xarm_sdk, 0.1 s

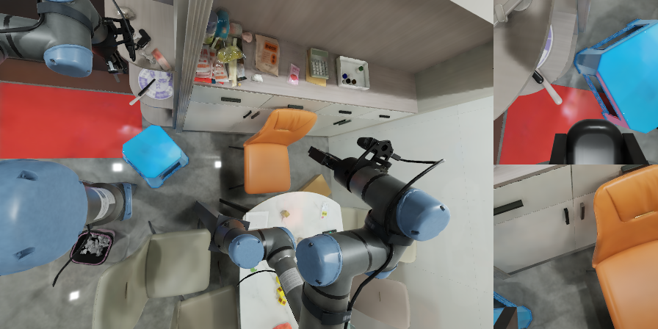R 374 -363 418, 48 1 -88, 0 -100 -1, 88. L 502 312 114, 9 -14 -99, -86 -50 -1, 33. Camera 175 28 878, 18 -33 -93, 28 -89 37
right.set_servo_cartesian([373.6, -362.7, 418.4, -179.6, -28.7, 0.0])
right.set_gripper_position(850)
left.set_servo_cartesian([502.1, 311.5, 114.5, -179.6, -9.8, -59.8])
left.set_gripper_position(324)

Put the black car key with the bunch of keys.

left.set_servo_cartesian([591.2, 353.4, 113.3, -179.7, -9.9, -62.8])
left.set_gripper_position(0)
